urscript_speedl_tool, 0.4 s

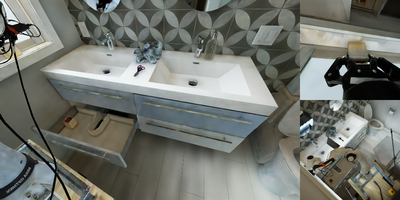R -914 272 774, -46 89 7, -14 0 -99, 67. Camera 451, -4 71 70, 100 5 0

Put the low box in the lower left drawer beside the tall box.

speedl(in_tool([0.004, 0.010, -0.052, 0.01, 0.00, 0.00]), a=5)
rq_move(179)
